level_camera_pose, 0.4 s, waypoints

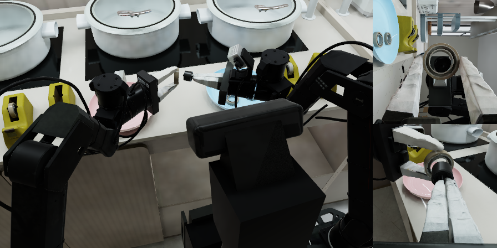R 25 487 555, -97 0 26, 26 0 97, 4. L -31 492 561, 71 1 71, 0 -100 0, 40. Camera 658, 0 77 64, 100 0 0
R506622389403500526526500597004 L492623390571501571500400500040

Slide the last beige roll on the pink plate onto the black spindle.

R506622389403500526526500597000 L495622389571500570500400500000
